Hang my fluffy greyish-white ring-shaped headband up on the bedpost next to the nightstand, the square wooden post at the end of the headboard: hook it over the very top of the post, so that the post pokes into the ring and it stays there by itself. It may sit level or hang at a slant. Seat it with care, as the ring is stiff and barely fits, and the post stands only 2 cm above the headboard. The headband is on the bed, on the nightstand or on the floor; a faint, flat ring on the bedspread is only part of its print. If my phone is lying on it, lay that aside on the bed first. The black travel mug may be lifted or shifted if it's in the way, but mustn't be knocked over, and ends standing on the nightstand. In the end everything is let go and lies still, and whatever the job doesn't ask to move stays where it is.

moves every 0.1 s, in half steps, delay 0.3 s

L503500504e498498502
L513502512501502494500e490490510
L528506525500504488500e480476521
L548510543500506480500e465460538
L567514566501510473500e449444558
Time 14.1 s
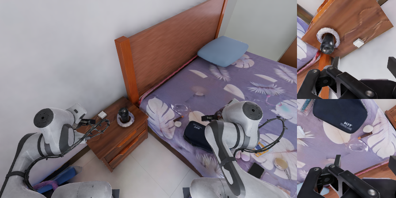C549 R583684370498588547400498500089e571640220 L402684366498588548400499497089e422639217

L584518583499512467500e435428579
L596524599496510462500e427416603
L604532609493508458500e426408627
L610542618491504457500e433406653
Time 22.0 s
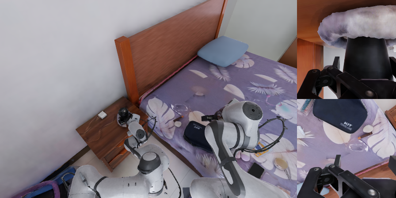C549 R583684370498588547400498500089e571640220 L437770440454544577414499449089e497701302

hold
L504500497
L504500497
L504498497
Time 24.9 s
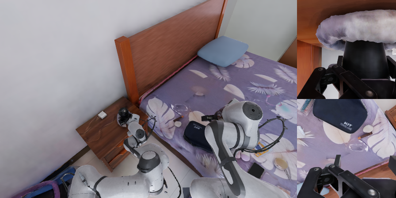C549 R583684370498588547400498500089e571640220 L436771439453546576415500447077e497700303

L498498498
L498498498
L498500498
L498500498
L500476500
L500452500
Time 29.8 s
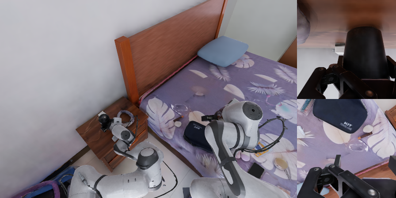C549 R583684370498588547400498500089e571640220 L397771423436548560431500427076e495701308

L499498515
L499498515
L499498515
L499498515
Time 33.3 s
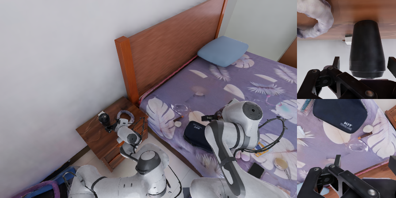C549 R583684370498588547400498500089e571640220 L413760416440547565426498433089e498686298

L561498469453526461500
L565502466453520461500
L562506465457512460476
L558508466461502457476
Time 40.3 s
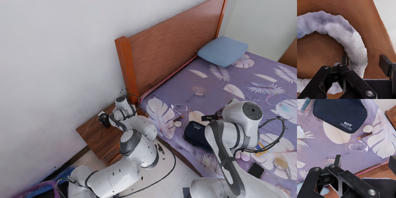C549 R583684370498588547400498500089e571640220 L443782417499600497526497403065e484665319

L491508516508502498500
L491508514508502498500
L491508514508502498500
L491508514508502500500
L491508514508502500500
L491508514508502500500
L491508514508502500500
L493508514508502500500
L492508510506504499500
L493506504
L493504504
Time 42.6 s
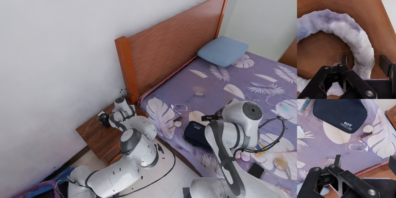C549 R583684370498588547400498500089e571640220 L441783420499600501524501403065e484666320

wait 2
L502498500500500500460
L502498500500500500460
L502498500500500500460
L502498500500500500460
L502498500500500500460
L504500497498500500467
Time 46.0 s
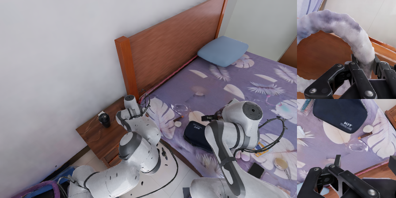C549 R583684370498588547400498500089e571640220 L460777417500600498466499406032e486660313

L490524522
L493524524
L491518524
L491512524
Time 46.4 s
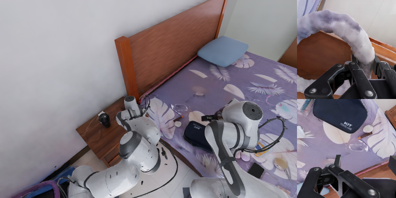C549 R583684370498588547400498500089e571640220 L460779417500600498465498406032e485661314

L490508522
L492506522
L492506522
L492506522
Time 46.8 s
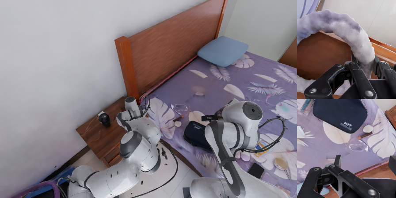C549 R583684370498588547400498500089e571640220 L460781417499600498465498406032e486662315

L492506522
L491506518
L495504513
L497502507
hold
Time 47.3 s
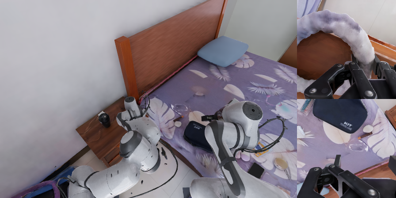C549 R583684370498588547400498500089e571640220 L460781419500600499465499406032e485663315

hold
L504498497
L504498497
L504498497
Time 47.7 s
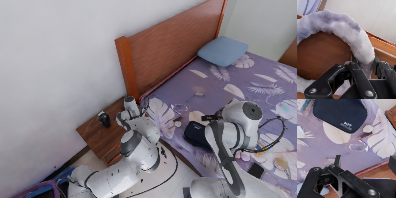C549 R583684370498588547400498500089e571640220 L459782420500600500465500406032e485664317

L504498497
L502498498
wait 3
L502498498500500500529
L502498498500500500529
L502498498500500500529
L502498498500500500520
L502498498500500500511
hold
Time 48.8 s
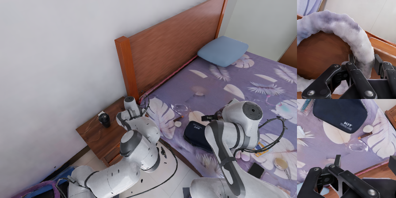C549 R583684370498588547400498500089e571640220 L459782420500600500465500406045e485664317

hold
hold
hold
hold
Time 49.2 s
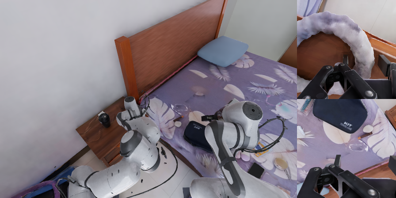C549 R583684370498588547400498500089e571640220 L459782420500600500464500407061e485664316

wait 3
L498452498
L498404498
L504390491506494499500
L514394477509490496500
L523436463518480496500
L526476456528474496500
L528502459536470499500
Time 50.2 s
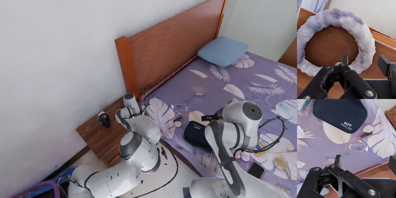C549 R583684370498588547400498500089e571640220 L459771423499600505464504407061e486661312

L526514460541468500500
L525514464543466501500
L525514470543466501500
L522512477543466501500
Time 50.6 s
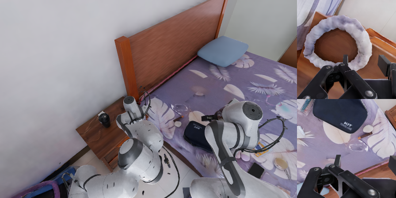C549 R583684370498588547400498500089e571640220 L463765420500598520475519405061e488655301

L521512481544468503500
L520512486546468503500
L522512489546468503500
L523514491546468503500
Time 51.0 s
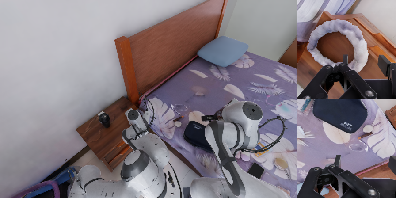C549 R583684370498588547400498500089e571640220 L467767415496591541490541409061e492657288

L525514493547468502500
L526514497546470503500
L529514502541474502500
L528514507535478499500
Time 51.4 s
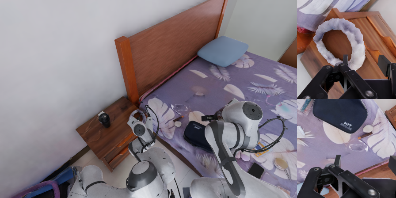C549 R583684370498588547400498500089e571640220 L470768411488580559504560420061e496664279

L521512512524486497500
L519512514522486498500
L519512512522486498500e503510546
L524516509524484497500
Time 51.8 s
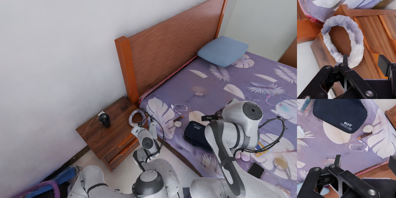C549 R583684370498588547400498500089e571640220 L473769408478567571512574434061e498673273

L526520509519486494500
L523518512513488491500
L519512514504492491500
L515510513500494492500
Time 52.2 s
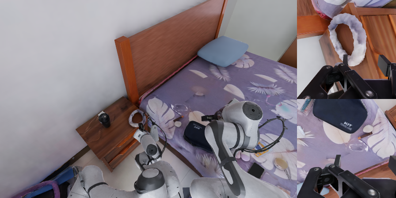C549 R583684370498588547400498500089e571640220 L474769407472556578513583445061e499676275

L512510510498496490500
L512512508496498493500
L511512506496498493500
L509512506496498493500
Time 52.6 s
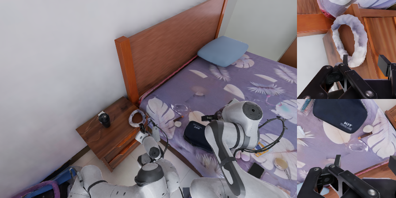C549 R583684370498588547400498500089e571640220 L475770408470552580515585450061e499676280

L509512506496498493500
L509512506496498493500
L509512506496498493500
L509512506496498493500
L509512506496498493500
L507512505495498495500
L504512501
L504510499e497494507
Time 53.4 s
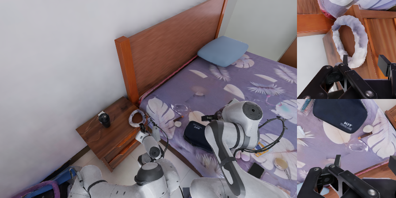C549 R583684370498588547400498500089e571640220 L475770408470552580517585450061e499676281

L502506500
L504504499
L504504499
L502504500
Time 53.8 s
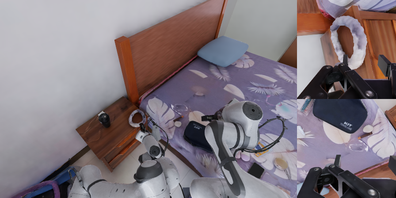C549 R583684370498588547400498500089e571640220 L476771409470554579520584450061e499675282

hold
L500504500497504505500
L500504500497504505500
L502504500497504505500
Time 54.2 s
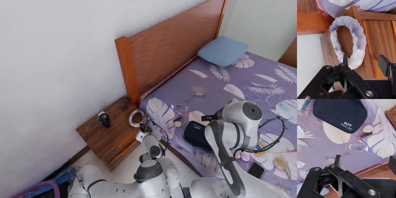C549 R583684370498588547400498500089e571640220 L476771408470554579521584450061e499676283

L502504500
L500504500
L500504500
L502504500
L494520522
L488532539498502502500e510554510
L483542555
L483538555
L484536552501504506500
L489534547501504506500
L492530542501504506500
L495526536503504505500
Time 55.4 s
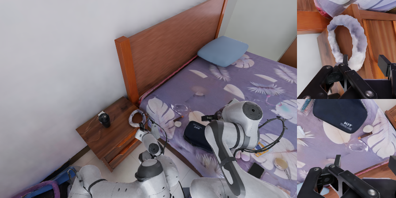C549 R583684370498588547400498500089e571640220 L474775413470556577523583449061e500679285

L494524532501504504500e506554499
L495522527501506504500
L495522527501506504500
L498518529501508506500
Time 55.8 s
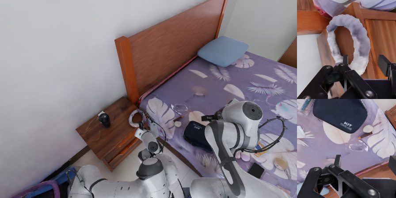C549 R583684370498588547400498500089e571640220 L472777417469555578522584450061e500684288

L498518529502508508500
L499516523500508508500
L502512518499506506500
L501510516499506506500
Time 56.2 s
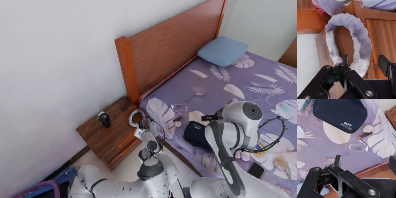C549 R583684370498588547400498500089e571640220 L471780420470555578524583450061e500688289

L501508514499506504500e501522496
L499508513499506504500
L498508511499506506500
L500508510499506506500
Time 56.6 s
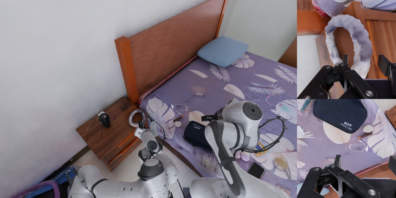C549 R583684370498588547400498500089e571640220 L471780421470555578523584450061e500690289

L500508510499506506500
L500508510499506506500
L500508508499506506500
L500508508499506506500
L500508508499506506500
L500508508499506506500
L500508508499506506500
L500508508499506506500
L501504506501504504500
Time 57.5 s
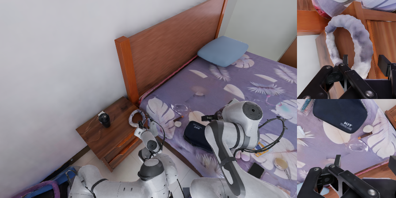C549 R583684370498588547400498500089e571640220 L471780421470555578523584450061e500690289

L503502504
L504500499
L504498499
L504496497
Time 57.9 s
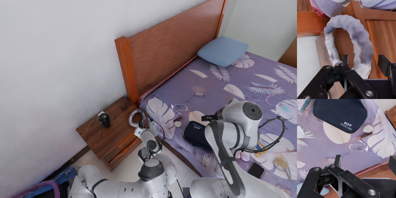C549 R583684370498588547400498500089e571640220 L471781422470555578520584449061e500692289

L504496497
L504498497
L504498497
L504498497
L504498497
L504498497
L504498497500502500460
L503498495500502500460
L501498496500500502460e500496498
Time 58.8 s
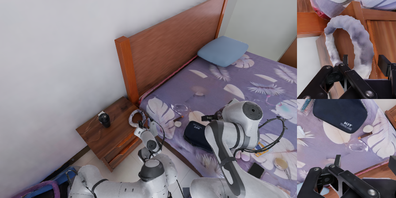C549 R583684370498588547400498500089e571640220 L471781423470554579520584450061e500693289

L497500495498500502460e500494500
L497500496498500502464
L497500496500500500469
L497500496500500500471
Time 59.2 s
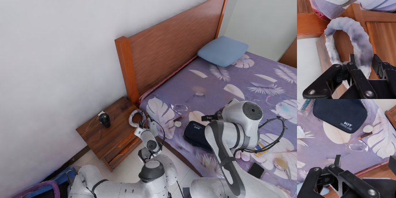C549 R583684370498588547400498500089e571640220 L472781423471554579520584450034e500693288

L497500496500500500471e500494502
L497500496500498500471e498494502
hold
hold
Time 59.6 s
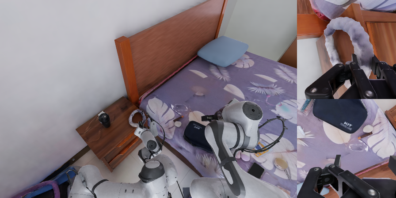C549 R583684370498588547400498500089e571640220 L472781423471554579520584450029e500693288

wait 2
L498484498
L498466498498500502490
L498418498498514502490
L500372498498528500490e502526359
L496336493498536500490e500524339
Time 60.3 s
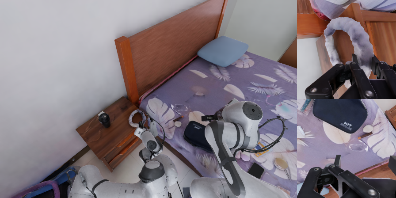C549 R583684370498588547400498500089e571640220 L472781422471554579520584450029e501693287

L492320483502540502490
L485324485504534501490
L478332494504528501490e491450437
L469338506502520500490e491414477
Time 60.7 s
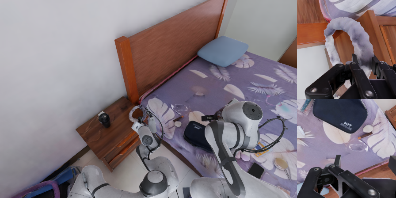C549 R583684370498588547400498500089e571640220 L472765425481556581514583446029e501693277

L464344515498514498490
L465348517495510495490
L466352515493508493490
L467354517491508494490
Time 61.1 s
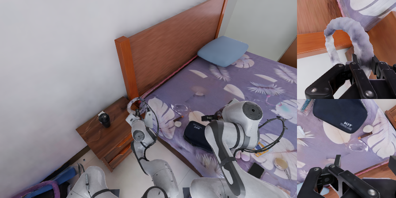C549 R583684370498588547400498500089e571640220 L469739427490552585504586448029e500690266

L469356519491510494490
L470358521490510492490
L470358523492510491490e453358522
L470358524493510493490e450366523
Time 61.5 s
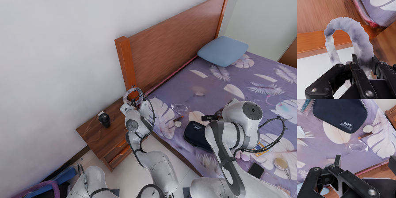C549 R583684370498588547400498500089e571640220 L464715431492551586501586449029e499678268

L477356527493512493490
L480352533494514491490
L481348535494512491490
L481346537496512491490
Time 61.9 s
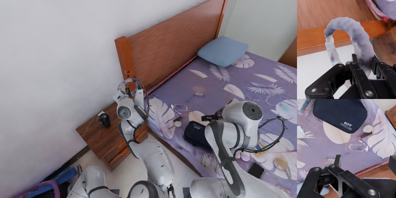C549 R583684370498588547400498500089e571640220 L457693435494552585500585448029e495664271

L481346539496510493490
L484344540496510491490
L486342540496508491490
L486340540496508491490
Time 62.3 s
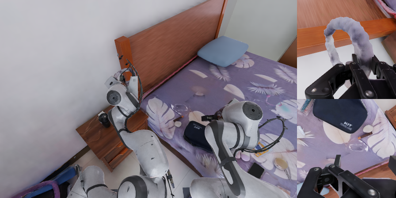C549 R583684370498588547400498500089e571640220 L451670439497553585497585447029e490652276

L486338540496508493490
L486338540498510492490
L486336540498510492490e424426557
L486334540496510491490
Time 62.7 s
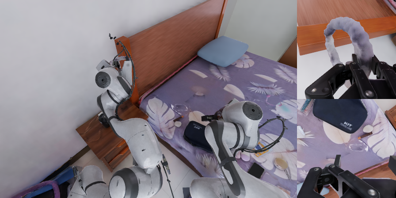C549 R583684370498588547400498500089e571640220 L446648444500554584496584446029e485645283

L488332539496510491490
L497374527496510491490
L508420517498508490490
L520462508496506491490
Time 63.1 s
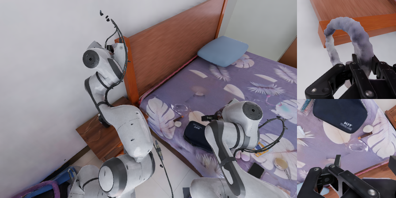C549 R583684370498588547400498500089e571640220 L441626449502554584494584446029e477637291

L529486504496504493490
L531496502497502495490
L529496502497502495490
L525496501
